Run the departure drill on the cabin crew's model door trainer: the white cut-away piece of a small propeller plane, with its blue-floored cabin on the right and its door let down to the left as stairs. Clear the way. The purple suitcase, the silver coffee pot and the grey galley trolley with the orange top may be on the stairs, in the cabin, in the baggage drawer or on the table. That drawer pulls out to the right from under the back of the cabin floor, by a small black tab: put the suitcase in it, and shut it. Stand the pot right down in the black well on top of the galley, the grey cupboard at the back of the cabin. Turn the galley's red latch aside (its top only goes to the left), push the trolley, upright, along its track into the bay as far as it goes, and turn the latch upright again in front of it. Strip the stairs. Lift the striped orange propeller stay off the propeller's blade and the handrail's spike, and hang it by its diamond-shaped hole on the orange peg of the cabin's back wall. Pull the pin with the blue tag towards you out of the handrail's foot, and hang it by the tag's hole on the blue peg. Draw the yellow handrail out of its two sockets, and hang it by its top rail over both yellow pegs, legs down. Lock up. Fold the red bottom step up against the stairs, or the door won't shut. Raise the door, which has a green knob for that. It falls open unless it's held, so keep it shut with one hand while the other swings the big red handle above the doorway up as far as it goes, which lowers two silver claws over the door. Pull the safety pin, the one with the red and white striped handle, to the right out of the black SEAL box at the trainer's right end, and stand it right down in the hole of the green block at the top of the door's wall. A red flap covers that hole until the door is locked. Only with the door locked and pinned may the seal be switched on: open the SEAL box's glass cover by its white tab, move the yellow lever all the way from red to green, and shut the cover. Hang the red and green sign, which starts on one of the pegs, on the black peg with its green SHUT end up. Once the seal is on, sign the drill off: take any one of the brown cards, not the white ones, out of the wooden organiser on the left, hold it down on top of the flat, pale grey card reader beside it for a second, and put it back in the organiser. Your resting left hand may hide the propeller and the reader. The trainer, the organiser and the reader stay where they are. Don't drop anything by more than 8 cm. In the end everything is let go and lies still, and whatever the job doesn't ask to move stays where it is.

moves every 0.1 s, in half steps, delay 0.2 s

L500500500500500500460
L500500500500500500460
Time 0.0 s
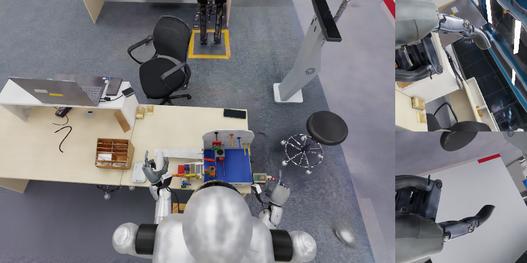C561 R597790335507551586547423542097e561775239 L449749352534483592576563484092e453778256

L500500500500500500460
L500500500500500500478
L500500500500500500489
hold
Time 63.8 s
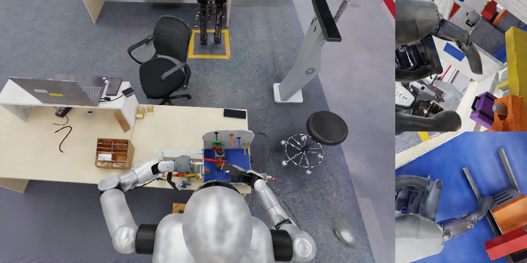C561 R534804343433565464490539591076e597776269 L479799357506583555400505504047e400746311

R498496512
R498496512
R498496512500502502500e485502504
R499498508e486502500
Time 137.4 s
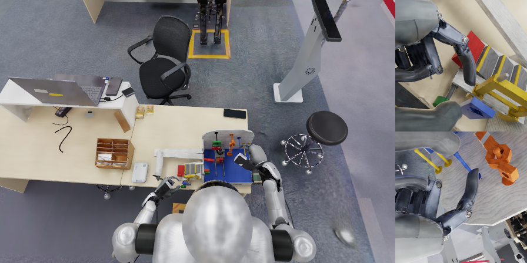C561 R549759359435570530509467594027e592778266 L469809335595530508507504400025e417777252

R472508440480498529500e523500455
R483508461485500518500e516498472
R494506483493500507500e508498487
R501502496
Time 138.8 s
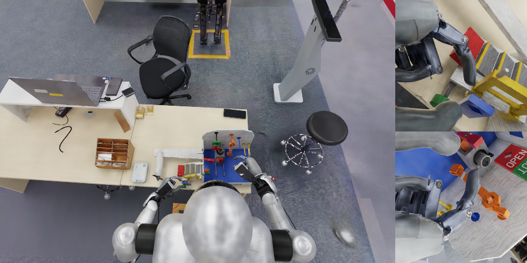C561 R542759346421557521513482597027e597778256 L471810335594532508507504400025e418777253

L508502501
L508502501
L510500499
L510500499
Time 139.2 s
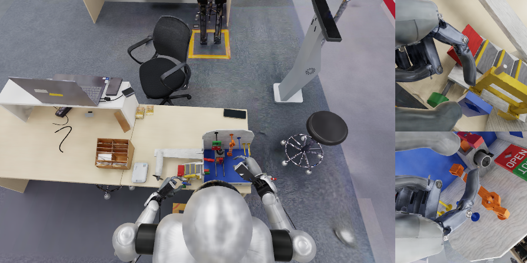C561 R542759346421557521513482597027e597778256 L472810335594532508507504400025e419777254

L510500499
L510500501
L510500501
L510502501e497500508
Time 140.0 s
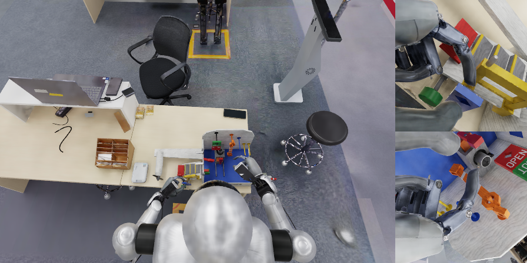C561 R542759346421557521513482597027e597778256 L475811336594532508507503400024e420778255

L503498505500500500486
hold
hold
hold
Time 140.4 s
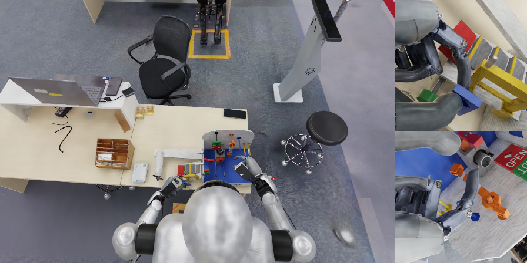C561 R542759346421557521513482597027e597778256 L475810337594532508508504400006e420778255

hold
L502502486
L502500474
L500500468
L500500468
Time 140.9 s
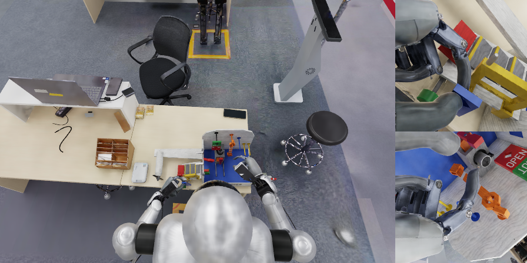C561 R542759346421557521513482597027e597778256 L476810335594532509508504400006e420778254

L501500466
L501500466
L498498469
L498496469
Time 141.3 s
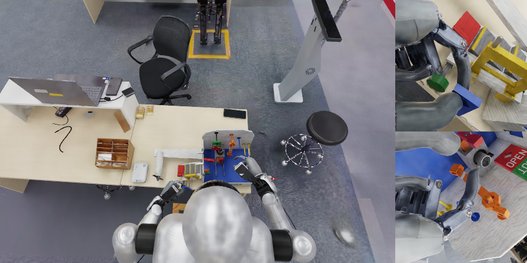C561 R542759346421557521513482597027e597778256 L476810328594532508507503400006e419776248

L510452489501496508497
L521408509502492514497
L526382516506492515497
L526384514506492515497
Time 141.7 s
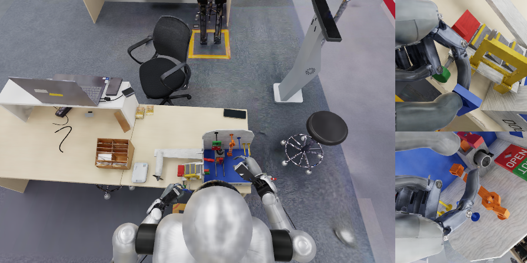C561 R542759346421557521513482597027e597778256 L479798327591539512511504401006e418775243

L528384516506492515497
L528384516504492515497
L528380518506492515497
L529380520506490513497
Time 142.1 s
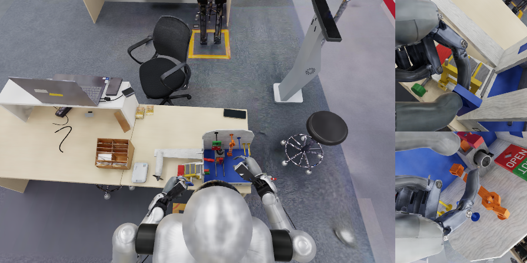C561 R542759346421557521513482597027e597778256 L484779330586549517515507401006e420775243

L529378522506490513497
L529376520506492513497
L518420513507496507497e642500496
L501466508501494496497e576494490
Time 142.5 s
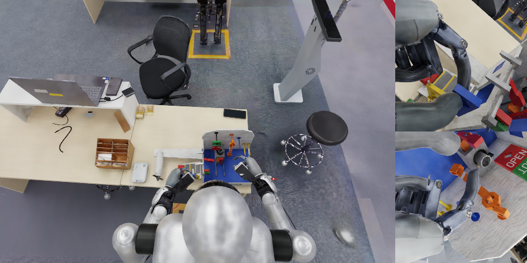C561 R542759346421557521513482597027e597778256 L490756333577559522518514403006e430778249

L495494503
hold
hold
hold
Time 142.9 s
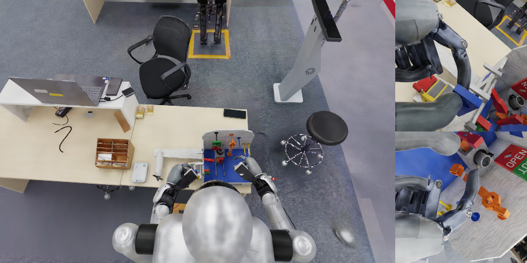C561 R542759346421557521513482597027e597778256 L490752334578558525521513403006e444778249

L507500505500502498497e503500505
L532502517501506492497e509502521
L565504529502512486497e514504542
L591502539504516484497e522504562
L605502543504518484497e526500574
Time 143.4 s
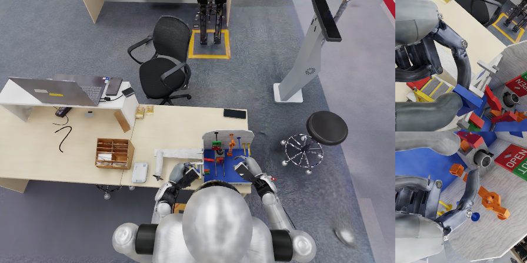C561 R542759346421557521513482597027e597778256 L497753337582554521517513402006e446778254

L611500542506518485497e527496579
L606502537506516489497e526492576
L593502531505514493497e523488568
L569500524507510495497e519488553
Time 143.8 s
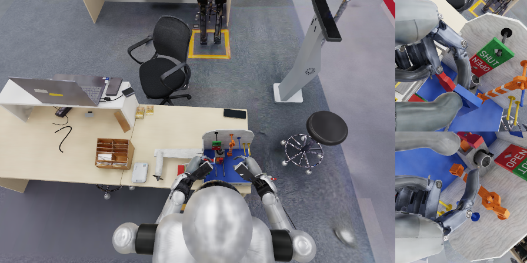C561 R542759346421557521513482597027e597778256 L521754346589544512506514401006e451778268

L542500514505506497497e511492534
L518500504e504496515
L504498501
hold
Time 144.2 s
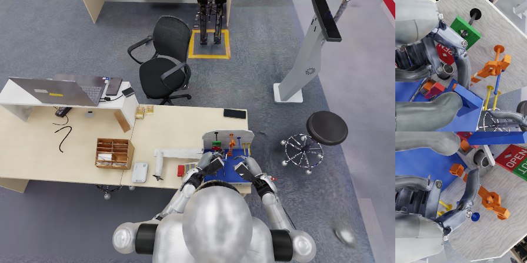C561 R542759346421557521513482597027e597778256 L528754349590542509502517401006e453777274

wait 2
R490502501502502498500
R481502503503504496500
R477502503
R481500503502504500500e460506494
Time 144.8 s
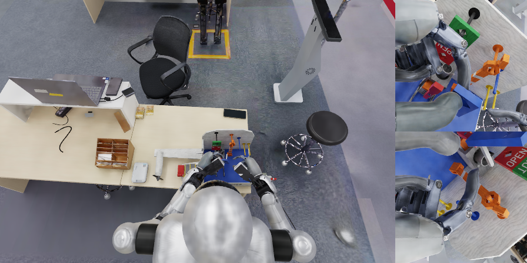C561 R541760346422558523514481597027e596778256 L528754349590542509502517401006e453777275

R483500504e457508492
R482502501502502502500
R486502502502502500500
R486502502
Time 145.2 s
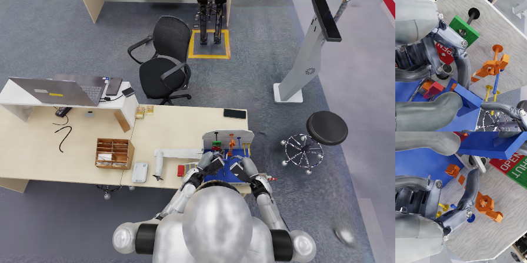C561 R538760347423559526516479596027e589779256 L528754349590542509502517401006e453777275

R488502502500502500500e463504491
R490502503e457504488
R486502500500504502500
R488502500
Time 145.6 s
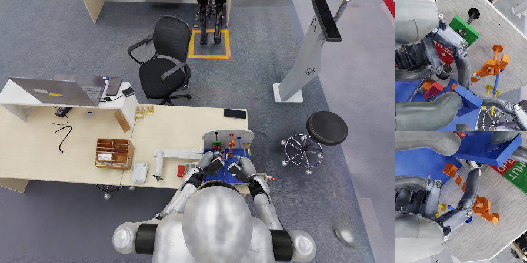C561 R536760348424559528518478596027e585780255 L528754349590542509502517401006e453777275

R488502500
R490502501500502500500
R488502502e473500494
R488502502500502498500e471500494
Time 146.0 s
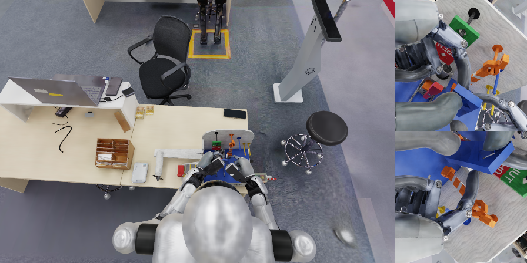C561 R534760348425559529519477596027e582780254 L528754349590542509502517401006e453777275

R492500501
R494500501500500502486
R496500501500500502486
R497500504500500500477
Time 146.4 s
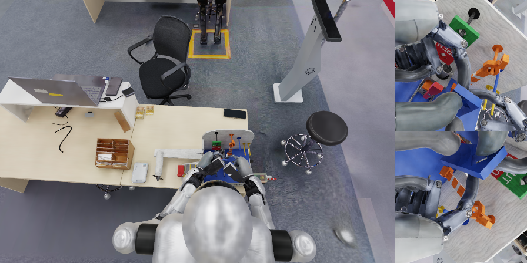C561 R533760348425560530520477595021e579780254 L528754349590542509502517401006e453777275

R497500506500500500485
R495500503
hold
hold
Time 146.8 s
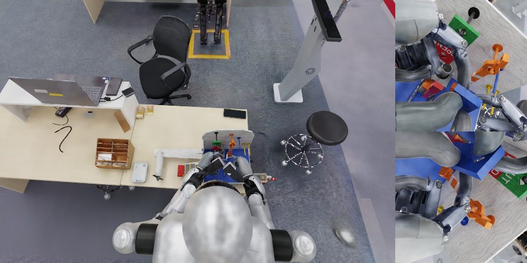C561 R532760349425560530520477595005e578780254 L528754349590542509502516401006e453777275

hold
L500500500500500500526
L500500500500500500526
L502500500500500500517
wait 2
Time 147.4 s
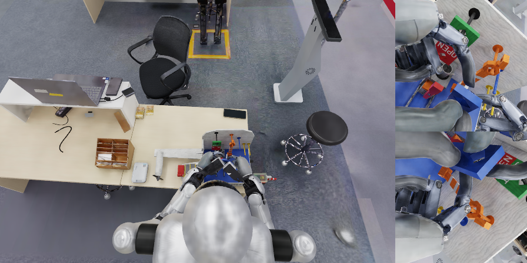C561 R532760349425559530520477595005e578780254 L528754349590542509502517401024e453777275

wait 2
L482476496502502502500
L465452491
L463440517511510510500
L474442539516520518500
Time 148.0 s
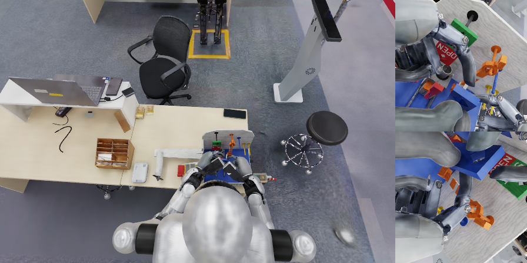C561 R532760349425559530520477595005e578780254 L525749348590542508501517401024e452776278

L483460534512512514500
L492484515505502505500e486492528
Le489500507
hold
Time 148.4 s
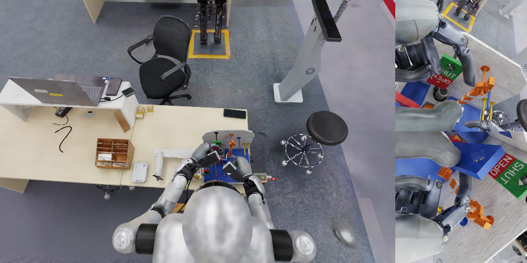C561 R532760349425559530520477595005e578780254 L522742353587549504491524403024e448774287

hold
hold
L486508500500498498500e489506490
L454528500499494494500e466516469
L414552494499486490500e436526437
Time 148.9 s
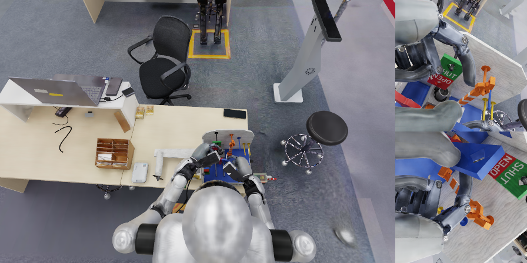C561 R532760349425559530520477595005e578780254 L520743353587548505492524403024e444776283

L381570481502482488500e412528409
L366572465505482491500e398518393
L368564451506484497500e396504389
L385546441508488501500e405490398
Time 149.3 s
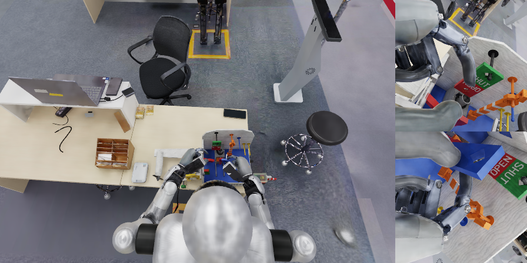C561 R532760349425559530520477595005e578780254 L497754348590540517505528404024e430778269

L413528445508494501500e423482418
L447516462506498503500e451484449
L478508485e481492479
L495502495
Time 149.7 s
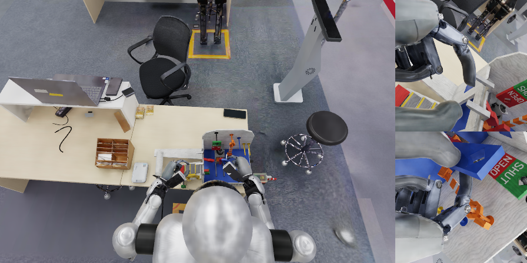C561 R532760349425559530520477595005e578780254 L482759339589540522508533406024e417777256

hold
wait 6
L499512504498500502500e500500502
L496548512493498507500e495500505
L491594521486498514500e488498510
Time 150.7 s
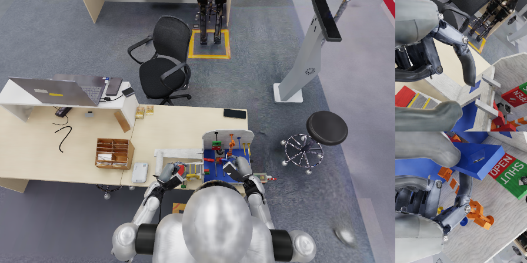C561 R532760349425559530520477595005e578780254 L481762340588541522509532406024e415776255

L486628524481500522500e484496516
L475646523480500526500e481496520
L464650515480498527500e479494519
L459638506480498526500e481494518
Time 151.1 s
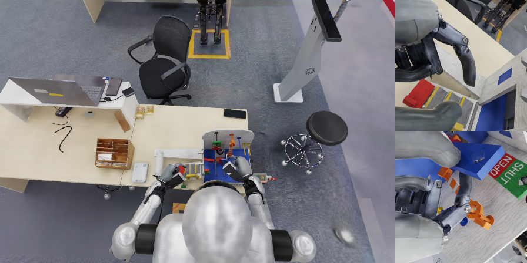C561 R532760349425559530520477595005e578780254 L477788344581557517506521402024e412776257

L462608501485500522500e486496514
L472568500490500515500e491498509
L488526500495500505500e495498505
L500506500
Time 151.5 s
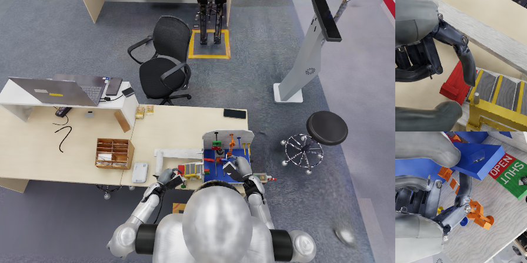C561 R532760349425559530520477595005e578780254 L470807344572568512504512401024e410775259

hold
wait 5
R505514505500498500498e516500502
R528548518498492502498e553500511
R570584536496490501498e596494524
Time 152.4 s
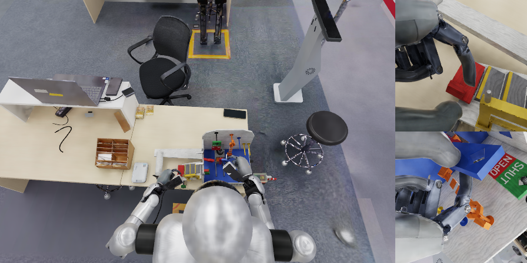C561 R532761349425559529519477595005e582779255 L470807344572568511504512401024e409775260

R620596553494498499498e621486529
R642580556496506497498e615476528
R615546540499508496498e582478520
R558518518501504496498e539488510
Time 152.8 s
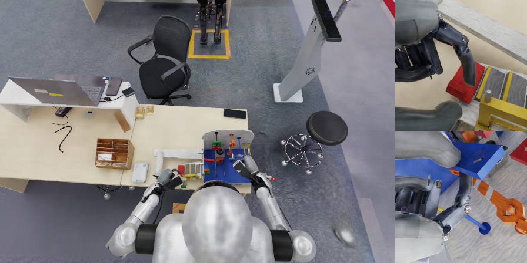C561 R553778359422557525518482597005e597778259 L470807344572568511504512401024e409775260

R516502504
hold
hold
hold
